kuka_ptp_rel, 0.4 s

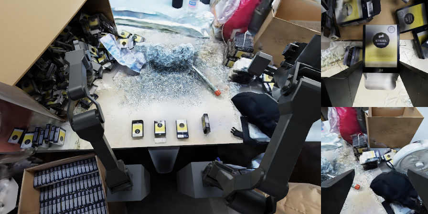R joints -30 72 90 -54 1 1, 298 -357 345, 69 -42 -59, -52 -86 0, 85. L joints 17 123 106 -61 -16 -49, 427 362 82, 10 32 -94, 93 -38 -3, 53. Camera -15 33 770, 42 -2 -91, -4 -100 1

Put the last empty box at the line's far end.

L: PTP_REL {A1 0.57, A2 -14.98, A3 -18.04, A4 5.16, A5 5.19, A6 15.00}
L: GRIP(51.5)
